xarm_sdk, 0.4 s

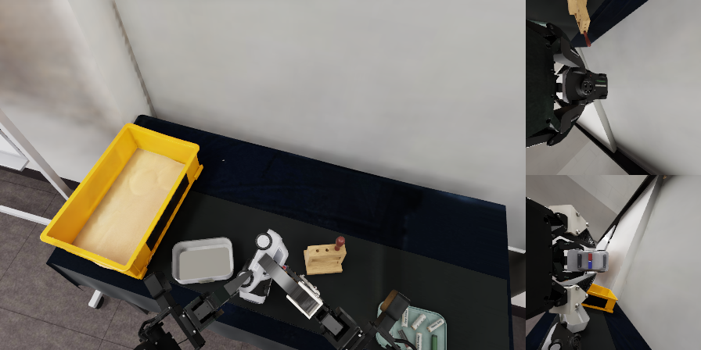R 434 100 331, 40 90 18, 39 1 -92, 81. L 409 108 319, 76 -57 31, -39 -1 92, 76. Camera 179 20 1058, 51 17 -84, 31 -95 0
right.set_servo_cartesian([434.1, 100.2, 331.0, -79.1, -20.1, -28.0])
right.set_gripper_position(832)
left.set_servo_cartesian([408.6, 107.9, 319.1, 71.3, -13.1, 57.5])
left.set_gripper_position(782)

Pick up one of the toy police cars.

right.set_servo_cartesian([432.3, 95.6, 329.7, -79.0, -20.1, -28.1])
right.set_gripper_position(850)
left.set_servo_cartesian([408.8, 108.3, 319.6, 71.2, -13.0, 57.6])
left.set_gripper_position(367)
